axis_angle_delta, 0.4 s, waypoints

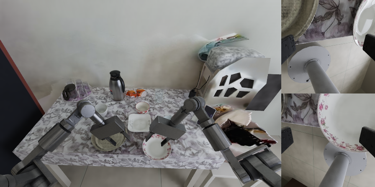R 497 -82 117, 1 44 -90, 0 -90 -44, 94. L 511 111 100, -3 -50 -87, 1 -87 50, 94. Base. Camera 56 1 798, 80 0 -61, 0 -100 0

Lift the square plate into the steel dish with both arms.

right position: 0.0 0.0 0.0
left position: 0.0 0.0 0.0; gripper: 9.4
base: 2.0 -0.1 0.0
